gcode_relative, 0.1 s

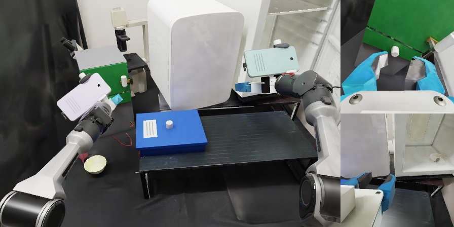R 460 -312 309, 89 3 -45, 6 -100 5, 52. L 553 174 217, 92 4 -39, 25 -81 53, 43. Camera -219 32 744, 79 -9 -61, -12 -99 -1

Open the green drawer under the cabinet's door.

T1 G91 G1 X-5.9 Y22.0 Z-1.4 A-0.1 B1.0 C3.7 S52.5
T2 G91 G1 X0.0 Y0.0 Z0.0 A0.0 B0.0 C0.0 S41.8
